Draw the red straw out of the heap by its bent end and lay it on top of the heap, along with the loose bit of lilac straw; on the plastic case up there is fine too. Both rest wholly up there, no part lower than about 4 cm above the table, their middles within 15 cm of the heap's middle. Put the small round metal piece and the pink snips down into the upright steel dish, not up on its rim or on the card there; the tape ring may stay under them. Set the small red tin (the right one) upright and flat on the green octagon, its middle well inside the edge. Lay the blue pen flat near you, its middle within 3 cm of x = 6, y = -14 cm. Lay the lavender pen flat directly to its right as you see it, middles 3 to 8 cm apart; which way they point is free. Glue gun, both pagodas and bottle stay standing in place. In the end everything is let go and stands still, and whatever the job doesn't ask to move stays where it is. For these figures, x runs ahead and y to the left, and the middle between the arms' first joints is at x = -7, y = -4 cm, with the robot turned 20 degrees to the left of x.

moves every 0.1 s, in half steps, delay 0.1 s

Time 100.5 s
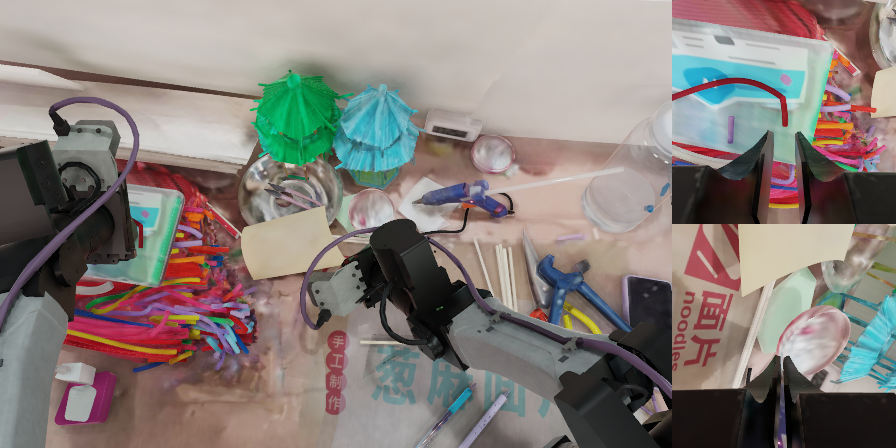C567 R516691330462567564471426560003 L435661320501576565600500497017

hold
R504504499
R504504499
R504504499
R502504498
R502504498
R502504498
R502504498
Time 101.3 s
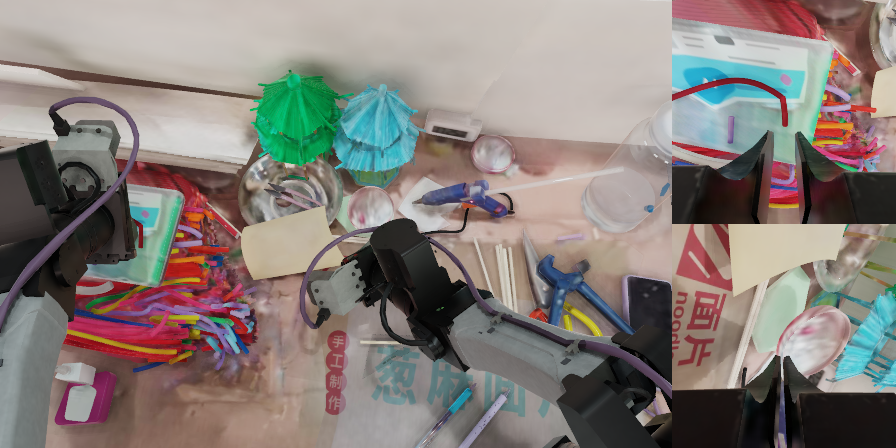C567 R516690330463566565471425560003 L435661320501576565600500497017

R502504498
R495492507498500502500
R490480515
R489478517495500503500
R495488509492500501500
R502504498484500498500
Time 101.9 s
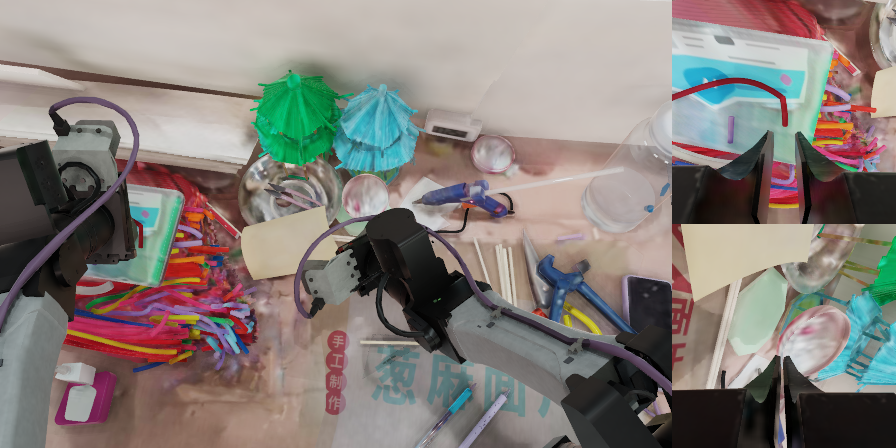C567 R513685334461563567472423557003 L435661320501576565600500497017

R505512493481500495500
R505514491479498495500
R506516489476498496500
R508520487476500496500
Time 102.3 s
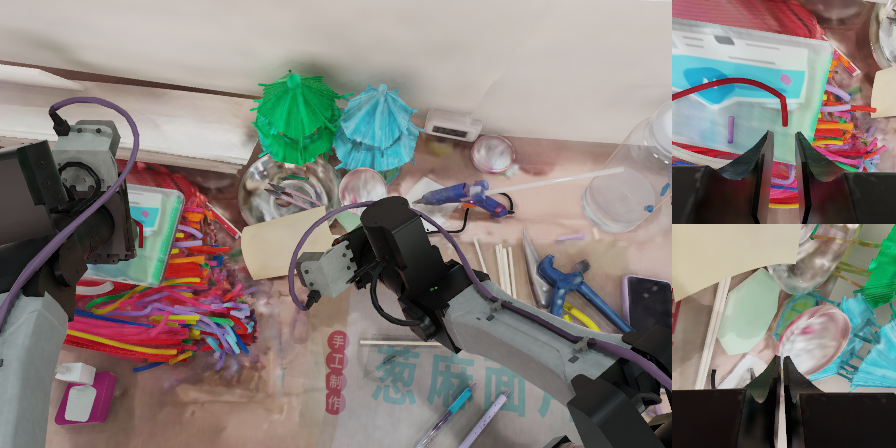C567 R512684334462567564471426560003 L435661320501576565600500497017

R510520489476500496500
R510522489474500496500
R510522489474500496500
R510526487474500496500
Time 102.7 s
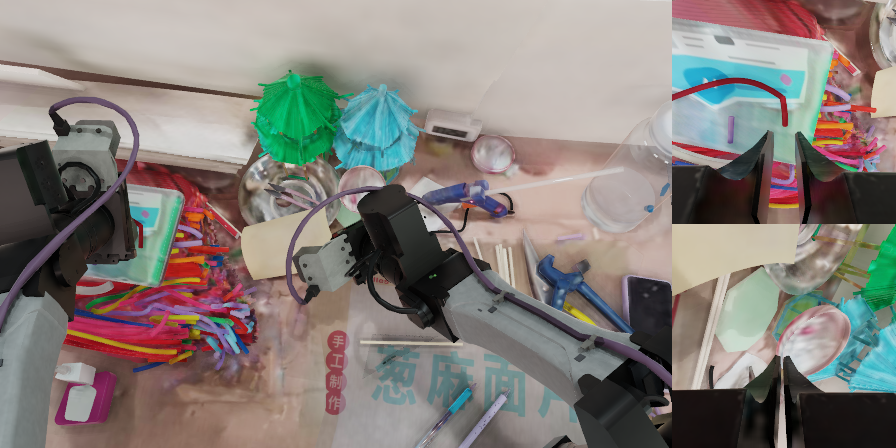C567 R512682335463570561469429563003 L435661320501576565600500497017

R510532485472500496500
R511534483470500495500
R510536485470500495500
R513544480466500495500
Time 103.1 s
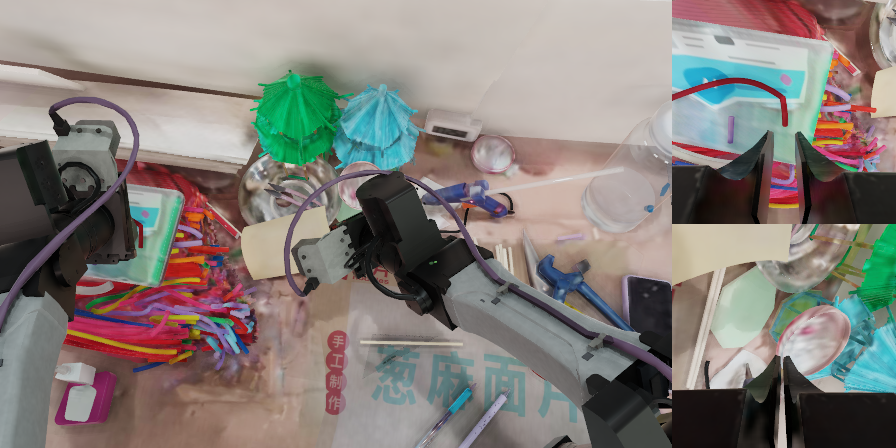C567 R512680336463573558469432566003 L434661320501576565600500497017

R516556474465500493500
R521564467461502490500
R522568461459502488500
R522560465465502491500
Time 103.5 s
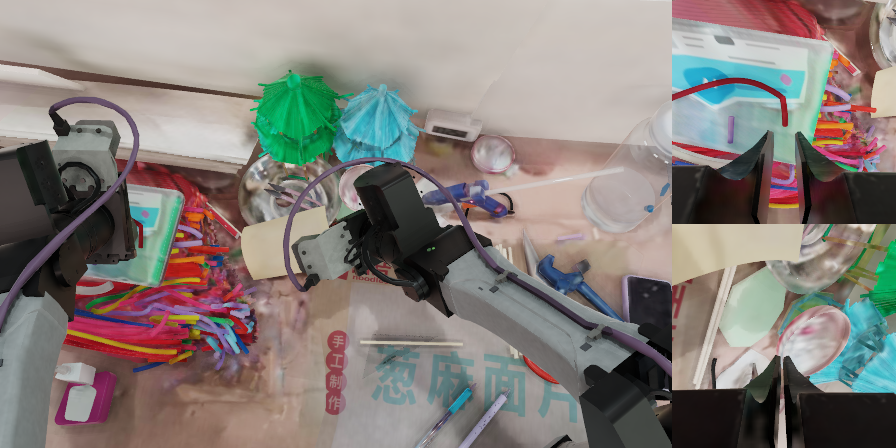C567 R513683334466579551466439572003 L434661320501576565600500497017

R519550470471502494500
R516542476476502496500
R511536479480502499500
R511536481480502499500
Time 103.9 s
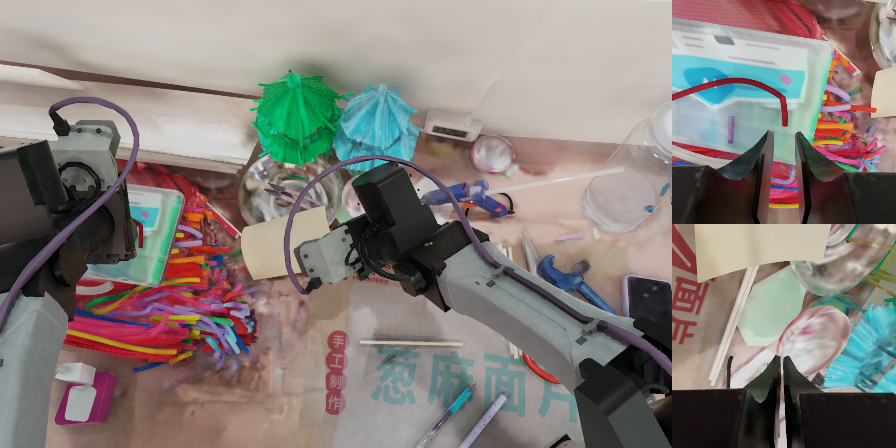C567 R514685333467582548465443574003 L435661320501576565600500497017

R511536483482502499500
R510530485484502498500
R506518489490500498500
R501508492
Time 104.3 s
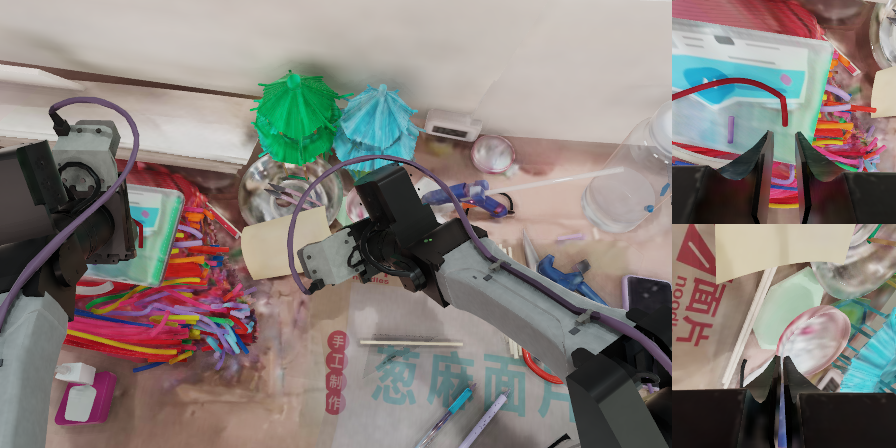C567 R516689331469585542465449578003 L434661320501576565600500497017

hold
hold
hold
hold
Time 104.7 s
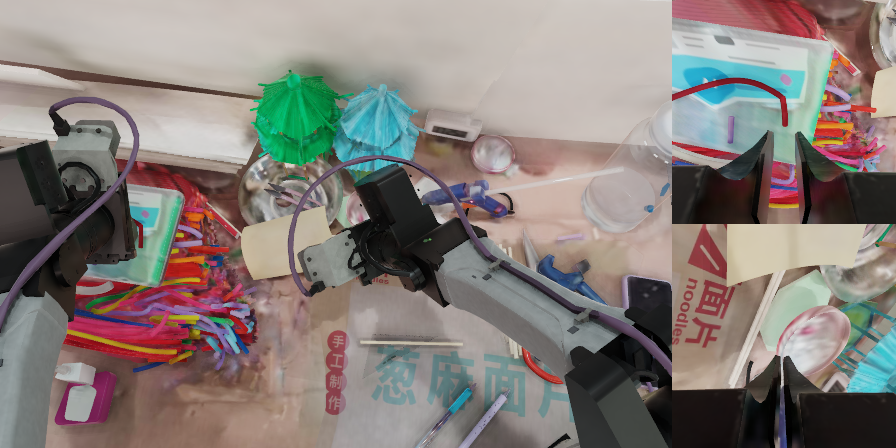C567 R515689330468586541465449579003 L434661320501576565600500497017

R501508504
R501516508
R500526510
R498528512
R496526514
R496524516505500505500
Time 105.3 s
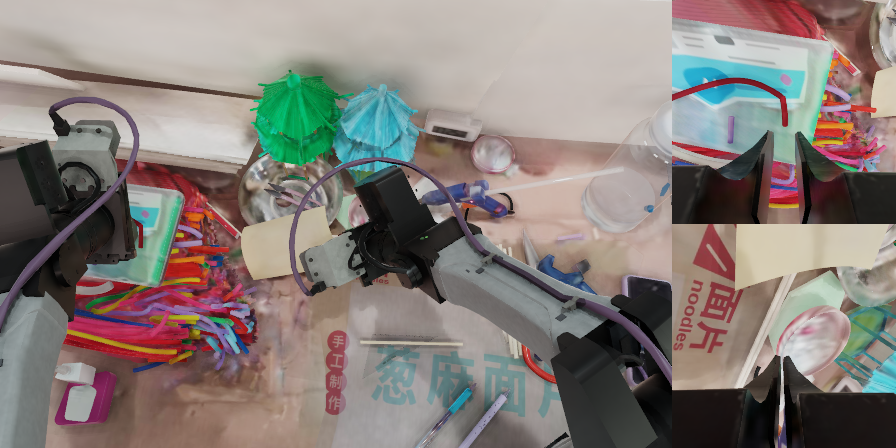C567 R516693331470587539465452580003 L434661320501576565600500497017

R496524512506500503500
R497526506
R498520502
R498516500
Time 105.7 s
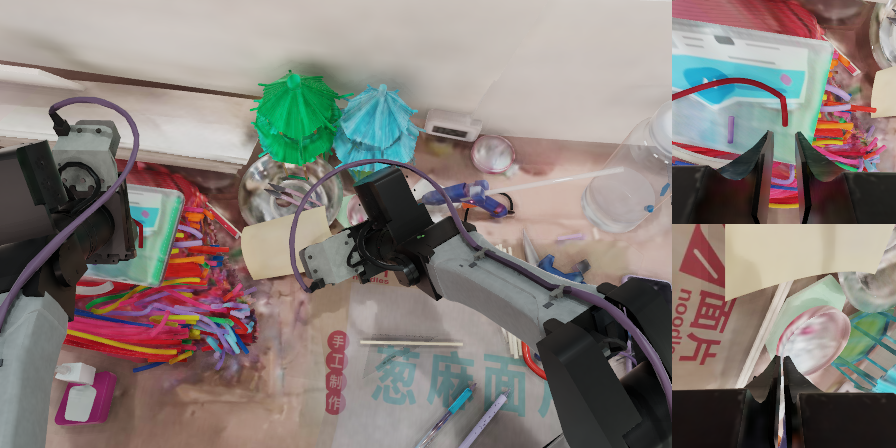C567 R516696332469587540466451580003 L434661320501576565600500497017

R500514500
R500514500
R500514498
R501514496
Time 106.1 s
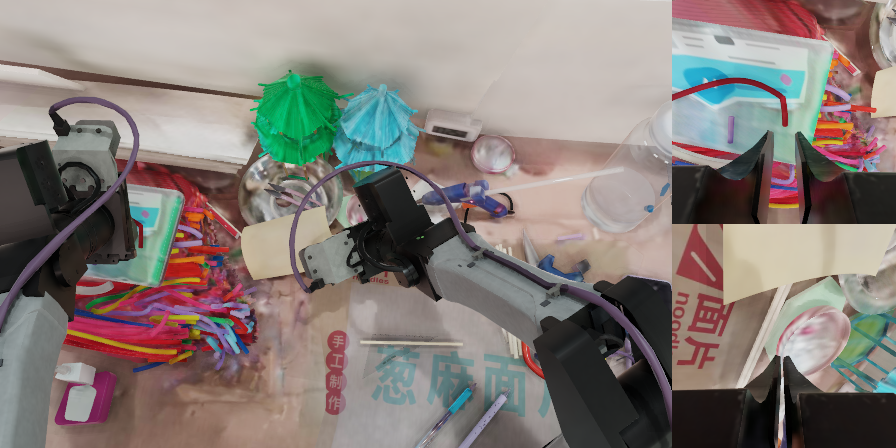C567 R516696333469586540466451580003 L434661320501576565600500497017

R501512496
R501512496
R500510498502498500514
R498504502502498500513
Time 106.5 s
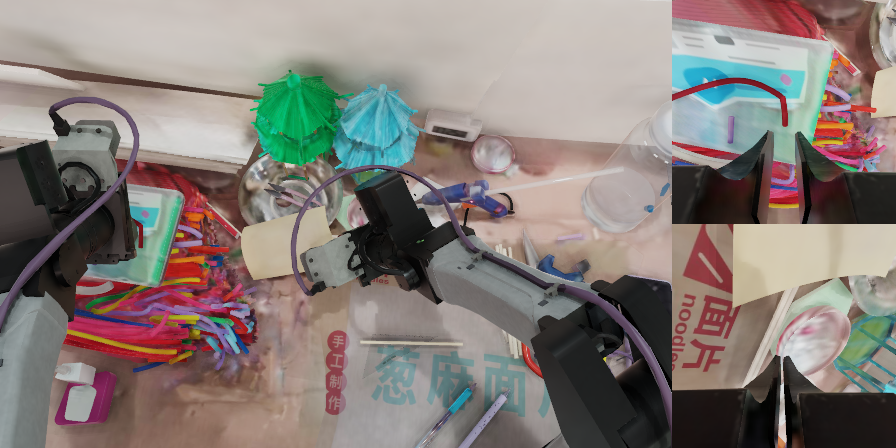C567 R516698332469586540466450580006 L434661320501576565600500497017

R498500502502498500509
hold
hold
hold
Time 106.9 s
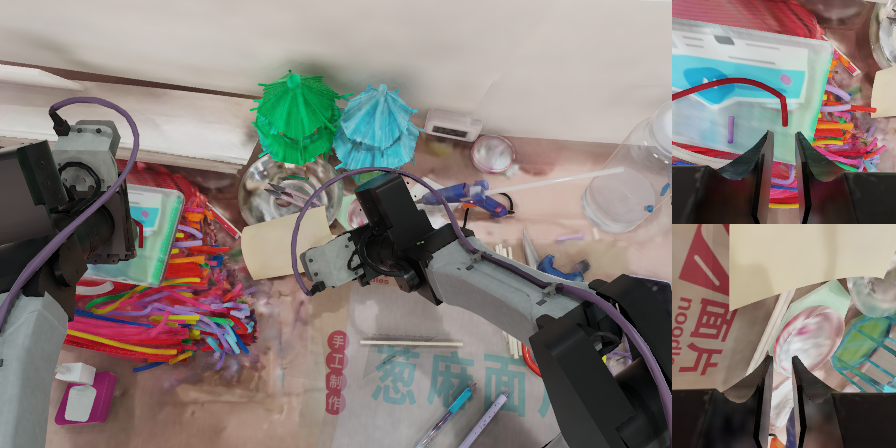C567 R516698332468585541467449579015 L434661320501576565600500497017

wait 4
R503488496
R503474494
R505462493
R507450491
R510432487
R514420486
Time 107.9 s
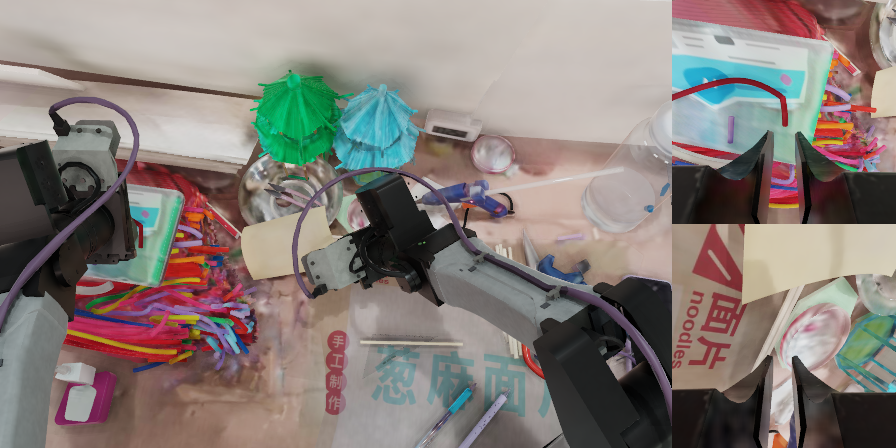C567 R517696331469587540465451580015 L434661320501576565600500497017

R521408479504500503508
R529402470502500502508
R536400465502502502510
R539404459500502500505
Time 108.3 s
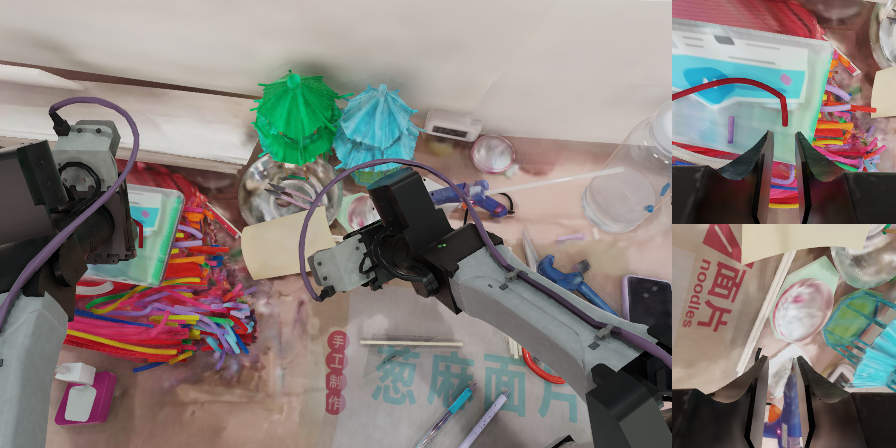C567 R520684327468585542466449579025 L434661320501576565600500497017

R534418465498500500506
R527432468
R519452479
R512466486
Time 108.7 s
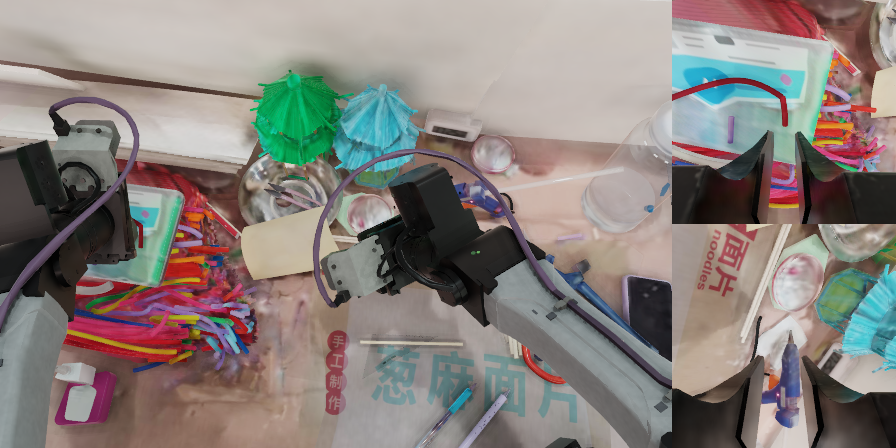C567 R524676323468585541466449579030 L434661320501576565600500497017

R509472493
R507470497
R504468501
R504468501
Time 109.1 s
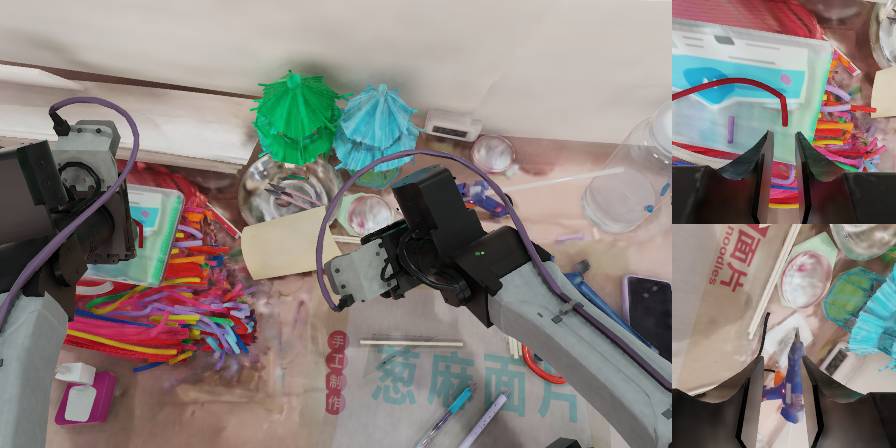C567 R525677322469587539465451580030 L434661320501576565600500497017

R502470502
R502480500
R500492498
hold
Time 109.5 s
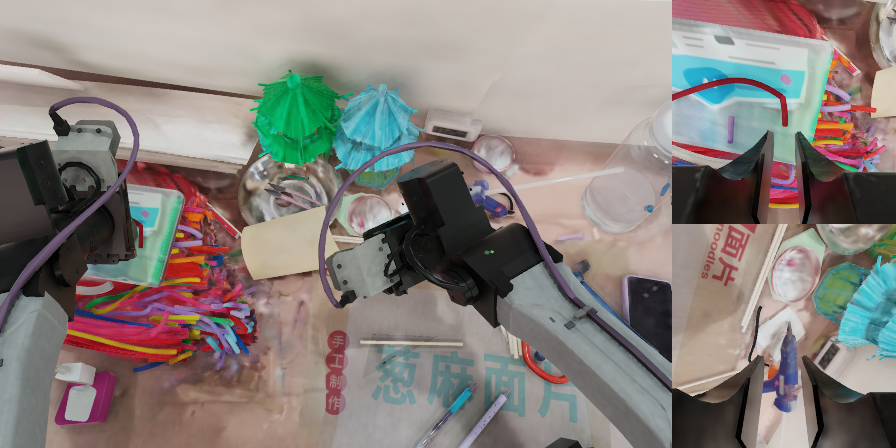C567 R525673322468585541466449579030 L434661320501576565600500497017

hold
hold
hold
hold
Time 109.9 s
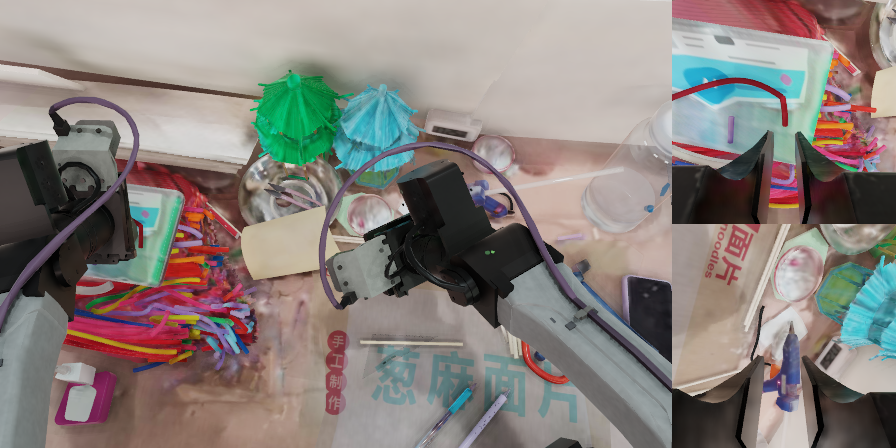C567 R525673321468586541466450579030 L434661320501576565600500497017

hold
hold
hold
hold
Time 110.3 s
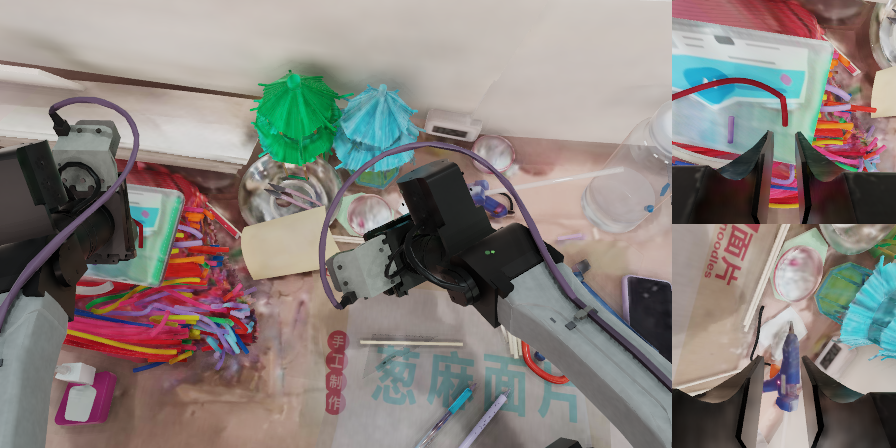C567 R525673322468586541466450579030 L434661320501576565600500497017

hold
hold
hold
hold
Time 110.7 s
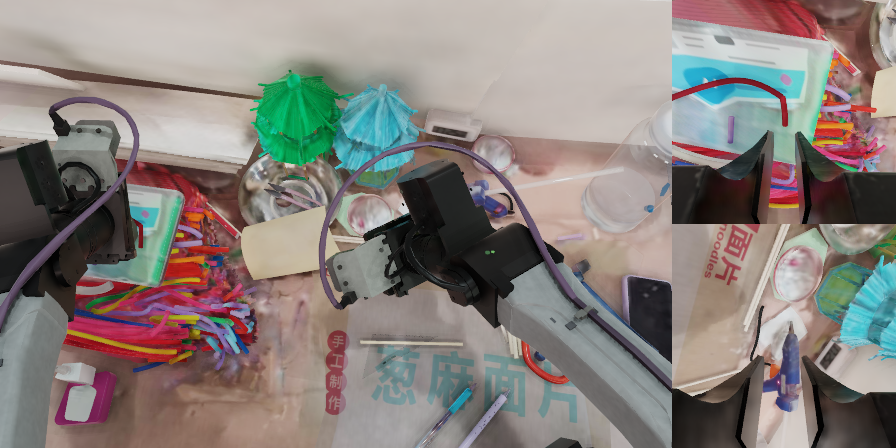C567 R525673322468586541466450579030 L434661320501576565600500497017

hold
hold
hold
hold
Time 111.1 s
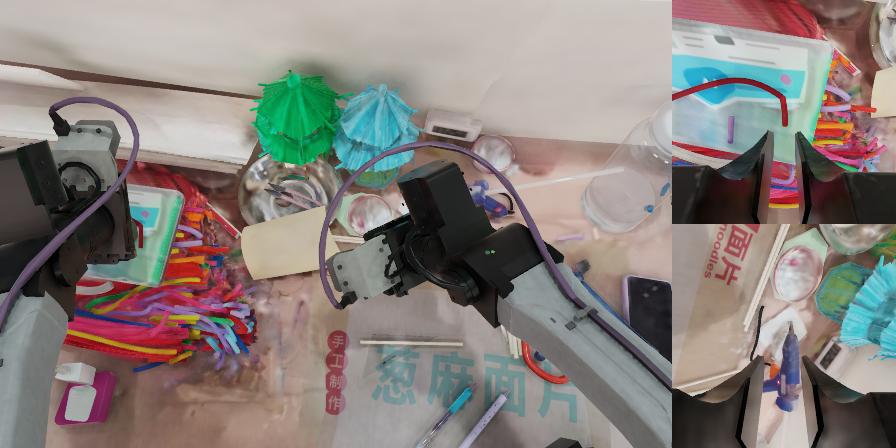C567 R525673322468586541466450579030 L434661320501576565600500497017

done
